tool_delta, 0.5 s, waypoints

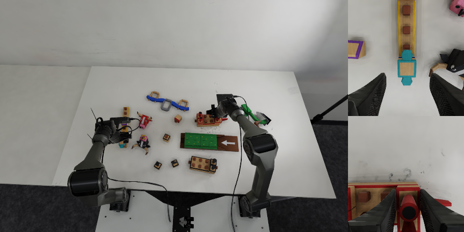R 235 943 527, -2 95 31, 100 1 4, 31. L -284 912 359, 0 99 14, 100 0 5, 60. Camera 996, -1 88 48, 100 1 0

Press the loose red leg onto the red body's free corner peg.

R498500506500500500515 L500500500500500500499
